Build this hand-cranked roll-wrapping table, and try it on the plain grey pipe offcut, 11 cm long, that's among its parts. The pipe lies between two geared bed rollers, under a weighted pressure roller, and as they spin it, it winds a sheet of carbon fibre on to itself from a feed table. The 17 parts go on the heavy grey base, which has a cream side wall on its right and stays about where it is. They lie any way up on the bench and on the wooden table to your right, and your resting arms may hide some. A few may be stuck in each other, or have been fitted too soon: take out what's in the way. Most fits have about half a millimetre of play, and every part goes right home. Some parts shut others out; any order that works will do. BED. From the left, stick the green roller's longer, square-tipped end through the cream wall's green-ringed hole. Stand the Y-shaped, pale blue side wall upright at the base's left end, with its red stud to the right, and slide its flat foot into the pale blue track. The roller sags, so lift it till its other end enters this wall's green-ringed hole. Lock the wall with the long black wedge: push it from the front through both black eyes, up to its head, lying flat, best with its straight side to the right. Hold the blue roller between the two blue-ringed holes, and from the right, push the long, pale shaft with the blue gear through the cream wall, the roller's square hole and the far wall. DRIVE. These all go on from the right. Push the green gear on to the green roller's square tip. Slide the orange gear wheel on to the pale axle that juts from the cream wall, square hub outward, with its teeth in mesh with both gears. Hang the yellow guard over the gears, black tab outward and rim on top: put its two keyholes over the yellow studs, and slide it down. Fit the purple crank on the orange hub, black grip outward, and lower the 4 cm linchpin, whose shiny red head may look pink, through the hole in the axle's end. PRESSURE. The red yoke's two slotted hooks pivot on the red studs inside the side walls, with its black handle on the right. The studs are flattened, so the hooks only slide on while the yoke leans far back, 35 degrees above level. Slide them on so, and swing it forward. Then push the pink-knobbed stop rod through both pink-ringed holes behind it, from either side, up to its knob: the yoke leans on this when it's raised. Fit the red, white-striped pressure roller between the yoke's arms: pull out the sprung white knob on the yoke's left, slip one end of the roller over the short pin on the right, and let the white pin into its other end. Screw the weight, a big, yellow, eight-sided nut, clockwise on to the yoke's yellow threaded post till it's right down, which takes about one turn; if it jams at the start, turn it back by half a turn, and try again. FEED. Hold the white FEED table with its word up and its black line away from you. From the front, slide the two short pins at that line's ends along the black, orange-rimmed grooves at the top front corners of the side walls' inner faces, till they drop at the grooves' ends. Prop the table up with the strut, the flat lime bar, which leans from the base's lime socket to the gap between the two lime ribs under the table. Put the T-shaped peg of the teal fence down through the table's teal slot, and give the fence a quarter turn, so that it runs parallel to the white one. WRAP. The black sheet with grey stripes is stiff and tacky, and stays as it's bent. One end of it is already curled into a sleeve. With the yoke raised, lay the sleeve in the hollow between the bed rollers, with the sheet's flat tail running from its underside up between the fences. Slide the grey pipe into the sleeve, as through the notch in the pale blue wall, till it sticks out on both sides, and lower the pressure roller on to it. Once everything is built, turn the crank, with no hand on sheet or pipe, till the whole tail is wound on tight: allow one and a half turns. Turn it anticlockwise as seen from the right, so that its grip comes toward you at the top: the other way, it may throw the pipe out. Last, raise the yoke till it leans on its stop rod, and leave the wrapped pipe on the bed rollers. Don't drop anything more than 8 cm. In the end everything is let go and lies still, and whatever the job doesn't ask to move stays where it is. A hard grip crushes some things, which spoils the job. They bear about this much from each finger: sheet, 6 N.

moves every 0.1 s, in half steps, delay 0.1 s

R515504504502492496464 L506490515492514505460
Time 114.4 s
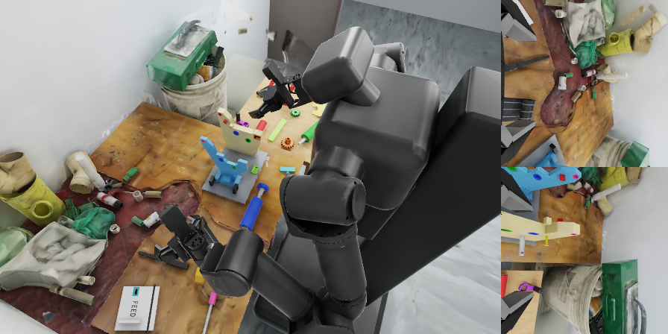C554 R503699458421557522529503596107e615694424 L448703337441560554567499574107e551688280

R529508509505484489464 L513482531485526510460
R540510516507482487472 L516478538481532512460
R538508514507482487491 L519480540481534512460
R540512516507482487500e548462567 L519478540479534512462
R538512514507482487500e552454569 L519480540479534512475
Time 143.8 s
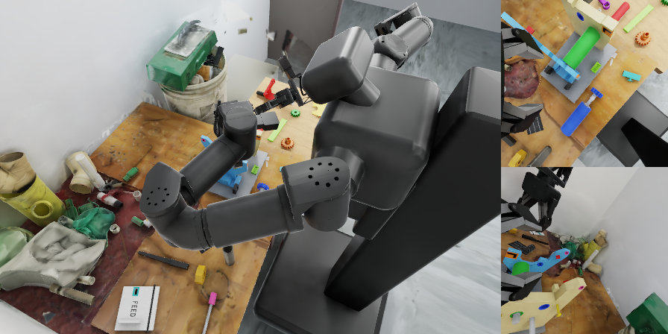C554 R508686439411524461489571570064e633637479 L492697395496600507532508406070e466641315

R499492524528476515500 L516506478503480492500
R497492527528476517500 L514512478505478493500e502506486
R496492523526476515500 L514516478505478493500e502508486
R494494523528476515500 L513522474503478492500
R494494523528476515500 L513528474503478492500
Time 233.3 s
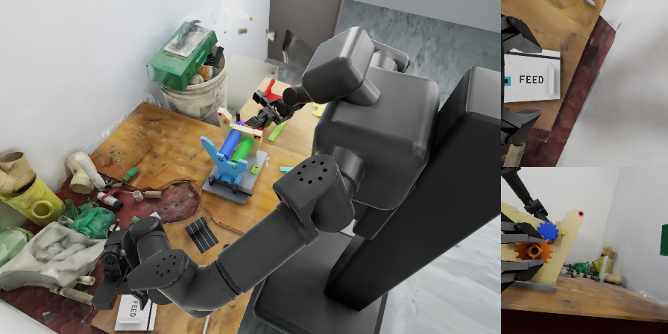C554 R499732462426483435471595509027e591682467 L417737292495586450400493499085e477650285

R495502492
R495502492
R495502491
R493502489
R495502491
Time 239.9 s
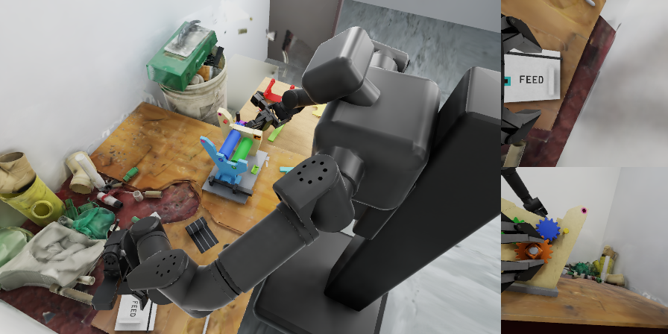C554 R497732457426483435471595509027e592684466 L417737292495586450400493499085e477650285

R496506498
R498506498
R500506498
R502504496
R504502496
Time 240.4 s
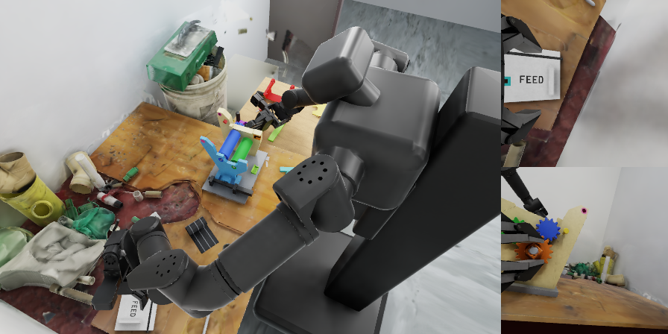C554 R497732457426483435470595509027e592684465 L417737292495586450400493499085e477650285

R502500496
R502498498
R500498502
R498498504
R496500504
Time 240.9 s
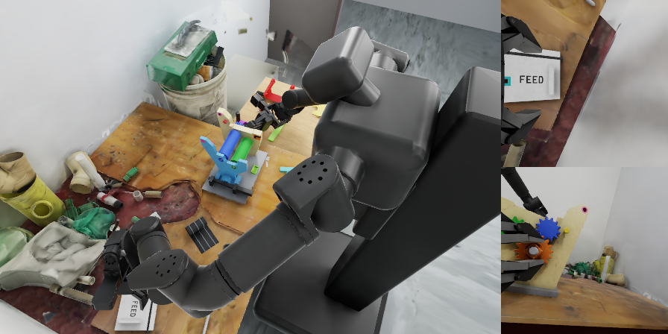C554 R497732457426484435471595509027e592684465 L417737292495586450400493499085e477650285

R496502504
R496504504
R498508504
R498504502
R500502500
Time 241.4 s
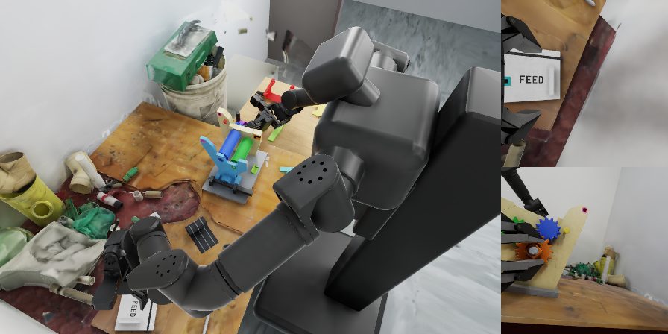C554 R497732457427483434470595508027e592684465 L417737292495586450400493499085e477650285

hold
hold
hold
hold
R500502498
R498502496
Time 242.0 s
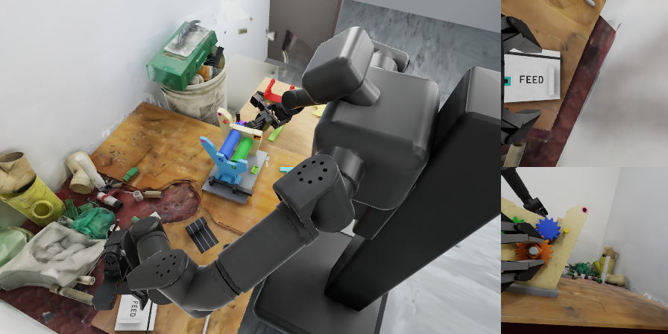C554 R497732456426483435471595509027e592684465 L417737292495586450400493499085e477650285

R497502494
R497502494
R495502492
R495502492
R495502491
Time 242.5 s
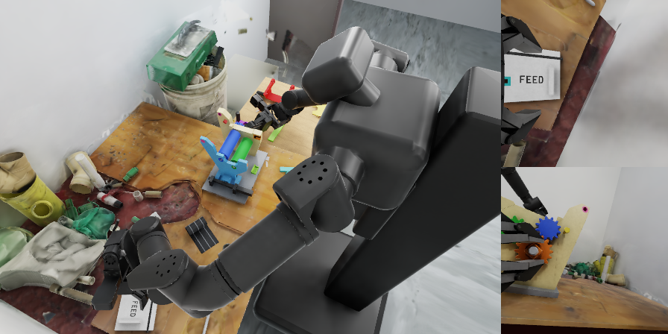C554 R497732456426483435471595509027e592684465 L417737292495586450400493499085e477650285

R495502491500498500490
R495502491
R495502491
R495502492
R495502494
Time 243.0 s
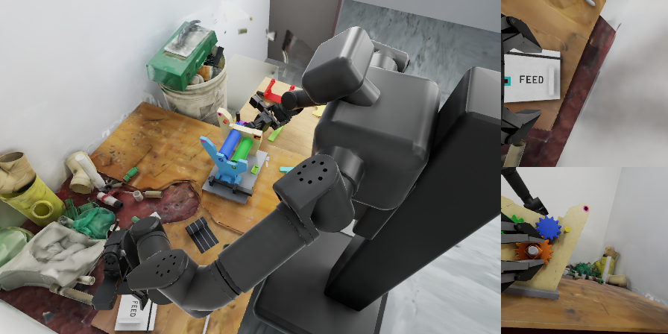C554 R496732455427483434470595509027e592684465 L417737292495586450400493499085e477650285

R495502494
R495502494
R495502494
R495502494
R495502494
R495502494
R495502494
R495502494
R495502494
R495502494
R495502494
R495502494500500500514
R495502494500500500512
R495502494500500500510
R502502496
R502502496
R502502496
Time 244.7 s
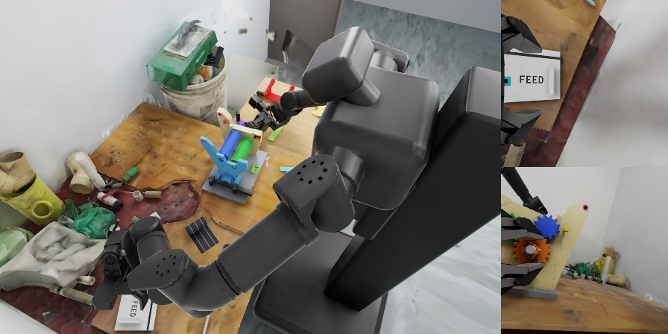C554 R495732454426483435470595509037e593684465 L417737292495586450400493499085e477650285

R502502498
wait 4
R522506518
R543510540
R544512551
R538496548495516489500
R533482541486524481500
R536476530484526480533
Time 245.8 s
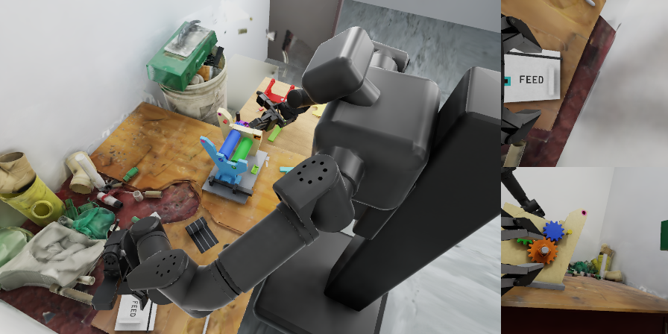C554 R505732462421485441478597504037e600682465 L417737292495586450400493499085e477650285

R527472521483526478533
R526468517483524478522
R524470517483524478506
R524472517484526480500
R524474517484526480500
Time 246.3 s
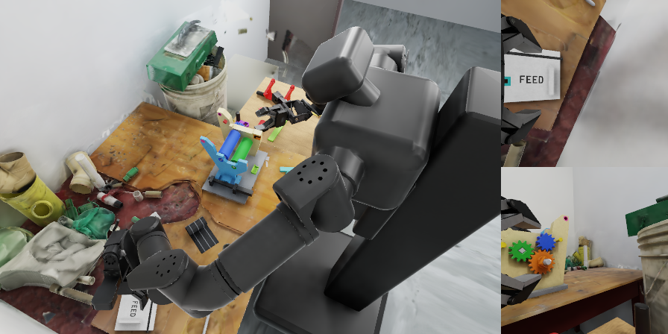C554 R509725465407495463498600490070e620678461 L417737292495586450400493499085e477650285

R524478519483526478500
R525480521483526478500e561488453
R525484521481526478500e555490450
R523486526482528480500
R525494527484526480500
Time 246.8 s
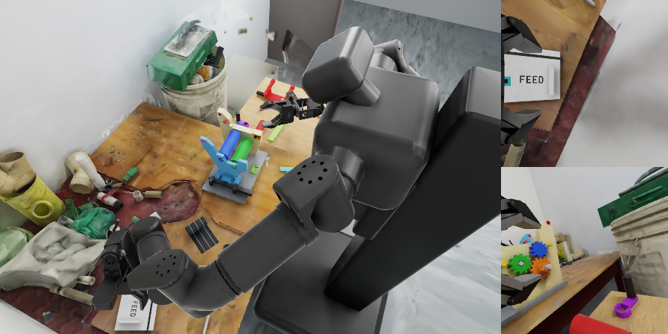C554 R515722469402510485514595471070e634675450 L417737292495586450400493499085e477650285

R525498527483526478500
R526506531483526478500
R526510531484526480500
R528518537483526478500
R530520537483526478500
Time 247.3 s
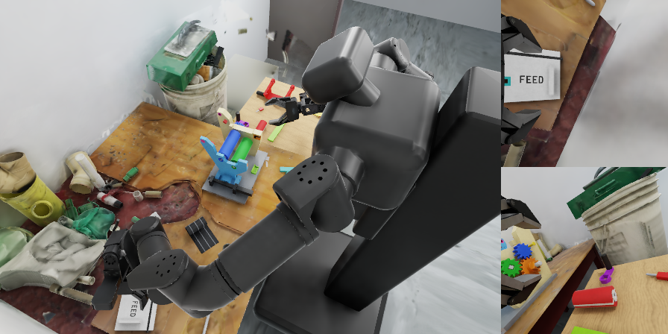C554 R521725475405530504524584452070e643672440 L417737292495586450400493499085e477650285

R535518540484528480500
R539516540484528480500
R547512541483526478500
R553506542483526478500
R561500543485524477500e514490466
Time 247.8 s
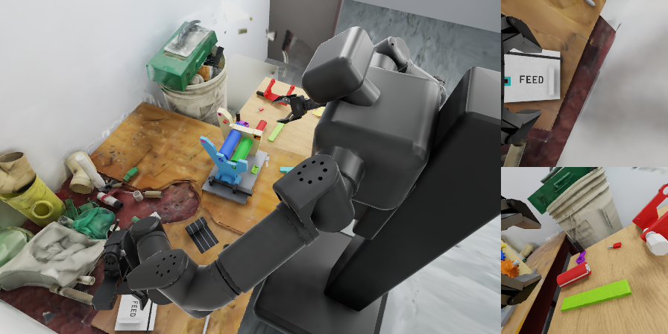C554 R532730484416550519526569433070e647670432 L417737292495586450400493499085e477650285

R565496543488522479500e515490468
R550494537492516487500
R552494534492516485500
R563496537488520481500
R552492534490516485500
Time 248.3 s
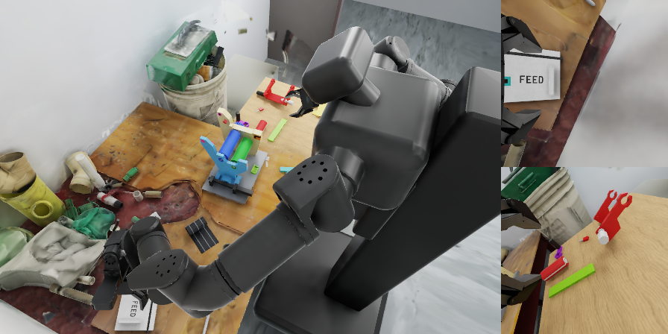C554 R547730492429566525525557421070e649667427 L417737292495586450400493499085e477650285

R552492534492516485500
R561494538490520483500
R552494532490516485500e499504492
R552496536490516485500e495508494
R557496544488520485500
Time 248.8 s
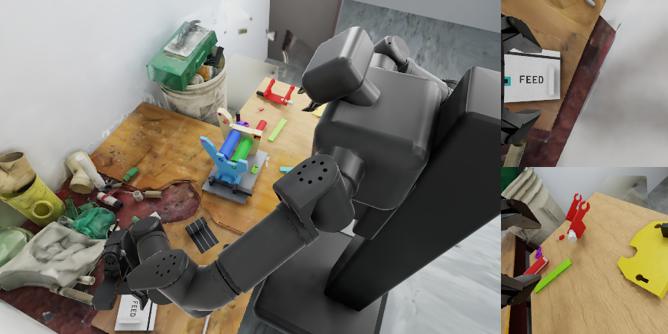C554 R561731499444578527521545413070e650666426 L417737292495586450400493499085e477650285

R553496540489516489500
R551500541489516489500
R559506546487518487500e485518514
R553504546487516489500e481522514
R552508551487520491500
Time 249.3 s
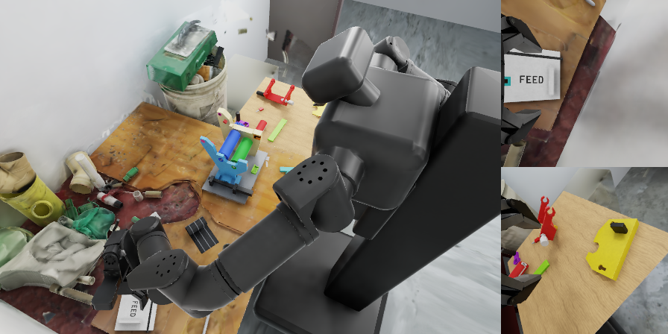C554 R575732508456587523512531406070e648668429 L417737292495586450400493499085e477650285

R554512552485520492500
R554512550483518494500
R554514552483518496500e471526527
R552518555483518496500e465532528
R542518552484518500500
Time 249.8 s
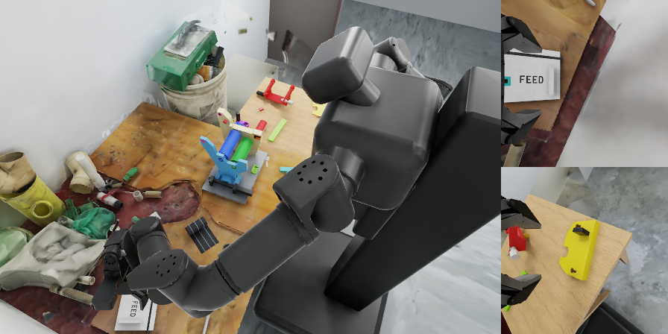C554 R589738518465593514498515401070e644672435 L417737292495586450400493499085e477650285

R529506539490512499500
R526504531492510499500
R525506529492508499500e482510522
R525506529494508499500e482510520
R517502526494508501500
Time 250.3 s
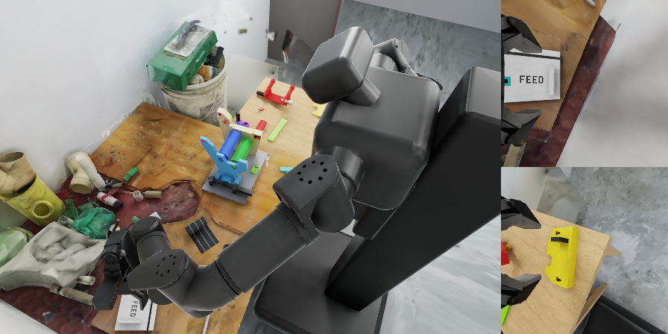C554 R596741525468594509490506401070e640674441 L417737292495586450400493499085e477650285

R515500523494506501500
R512498521498506500500
R510498517498506500500
R508498515
R508498515496504500500
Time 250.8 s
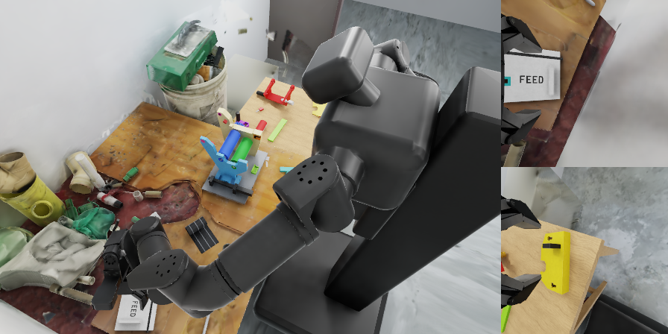C554 R599743528468595507486502401070e639674445 L417737292495586450400493499085e477650285

R510498515
R508496515
R503496510
R499492508
R499492508
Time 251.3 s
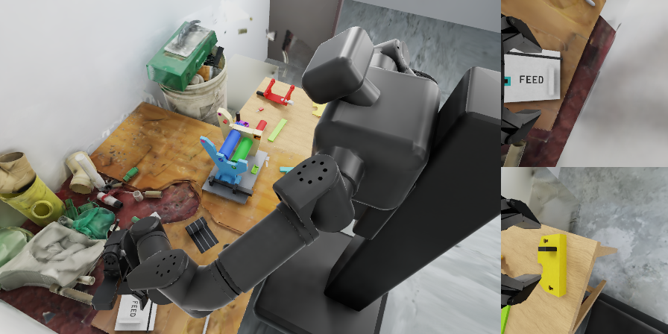C554 R601744529468595505485500401070e638674446 L417737292495586450400493499085e477650285

R499492508
R499492508
R500496504
R500498502
hold
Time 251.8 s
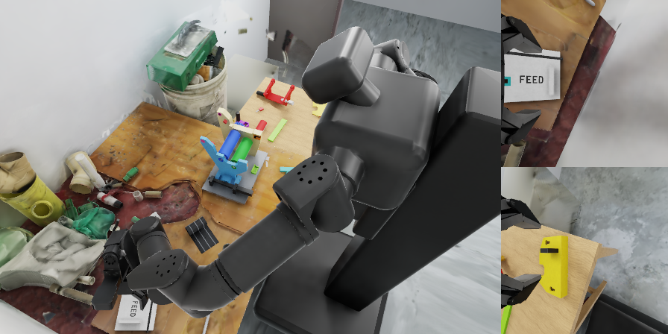C554 R601743530468595506485501401070e637674447 L417737292495586450400493499085e477650285

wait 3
R490522503498502498464
R483538506498502496464
R480536504500502498475
R484530502500500500493
R490528501
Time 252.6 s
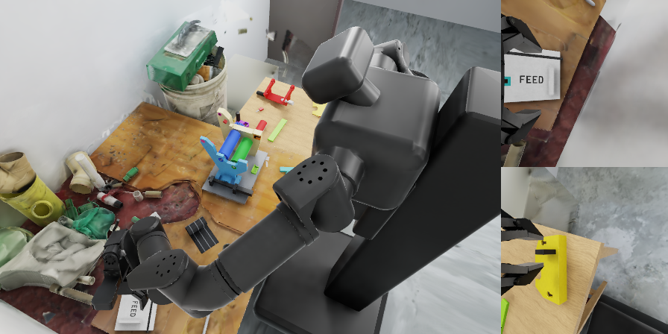C554 R597749531469595505483500401035e634676449 L417737292495586450400493499085e477650285

R492526501
R492520503e482516500
R492516501e482516498
R492512499
R496512498
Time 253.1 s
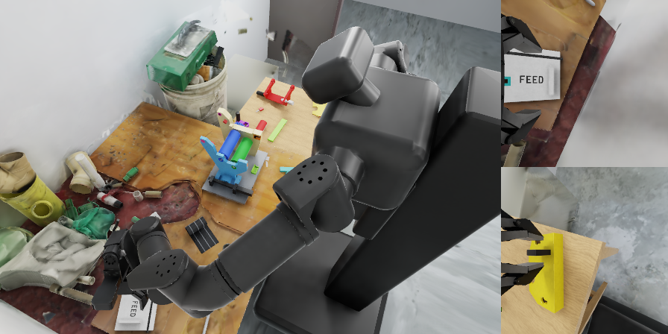C554 R596754531469595505483500401035e631678449 L417737292495586450400493499085e477650285

R496514498
R496514498
R496512500
R498508500
R498504500
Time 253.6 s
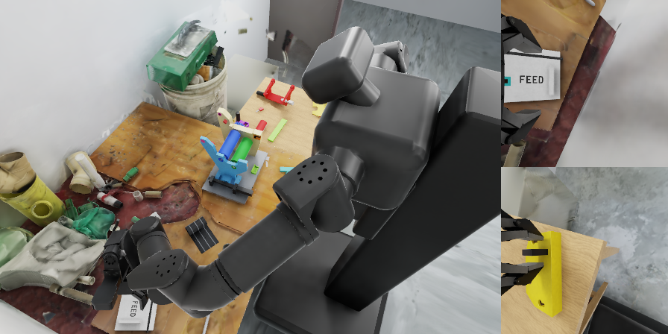C554 R595756531469595505483499401035e630679450 L417737292495586450400493499085e477650285

hold
hold
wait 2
R500500498500500498465
R500500498500500498465
R500500500500500500478
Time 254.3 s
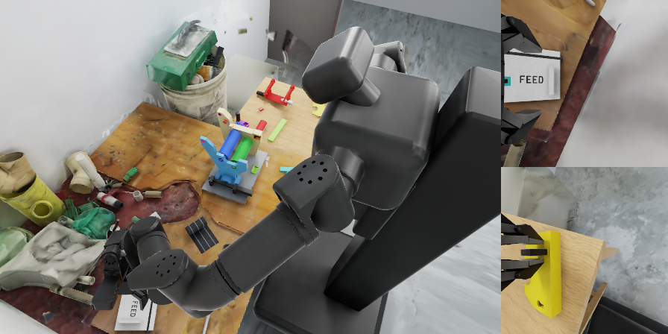C554 R595757531470595505484500401010e630679450 L417737292495586450400493499085e477650285

R502500500500502500492
R500500500500502500491
R500500500500500500491
hold
hold
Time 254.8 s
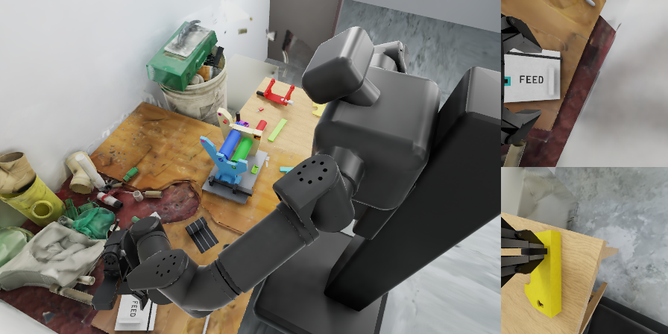C554 R595757531470595505483500401010e631679448 L417737292495586450400493499085e477650285

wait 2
R498462496504496502491
R495426494506494501491
R492432487517484504491
R488458479525474505491
R491480471525472505491
R487484473525472505491
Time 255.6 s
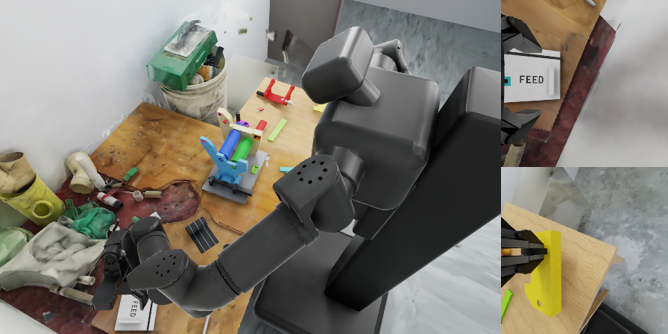C554 R591744528464592514500515401010e637677440 L417737292495586450400493499085e477650285

R489488473525474507491
R489490473525474507491
R489492473525474505491
R487490473527474505491
R487490473525472505491
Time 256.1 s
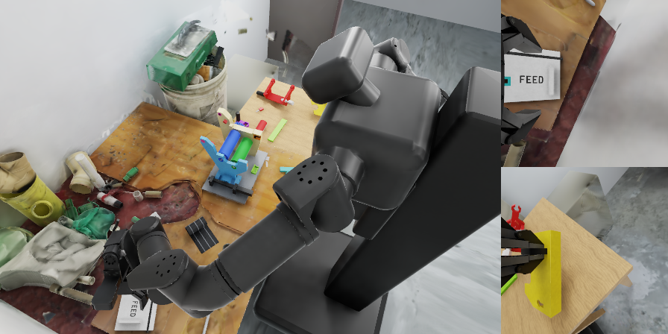C554 R587740522453584526522540411010e643674430 L417737292495586450400493499085e477650285

R489490473525472505491
R489492475525474507491
R489494473523474507491
R489494475525474505491e524468499
R487492477525474505491e525466505
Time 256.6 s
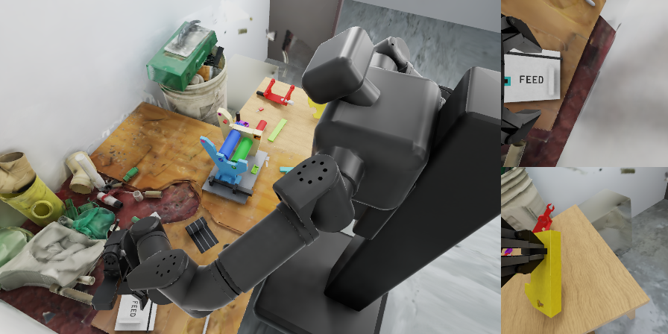C554 R582737516440573533538562431010e648670425 L417737292495586450400493499085e477650285

R487494475523472504491
R485494477523472506491
R486492479525472507491
R486490479525474507491
R486490481525474507491
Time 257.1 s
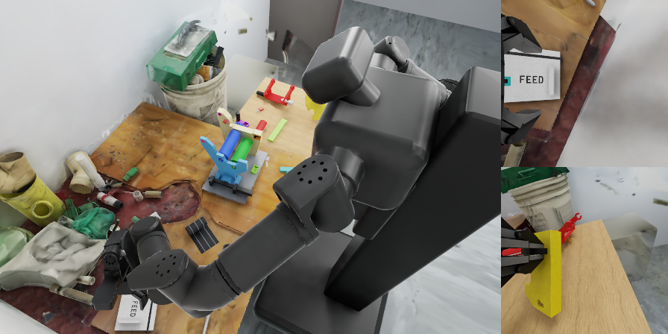C554 R578734510428561532548578459010e651665426 L417737292495586450400493499085e477650285

R484490484525472507491e506488515
R484488486525474505491e506488517
R482490482525474505491
R480490480525472507491
R480488482525472507491
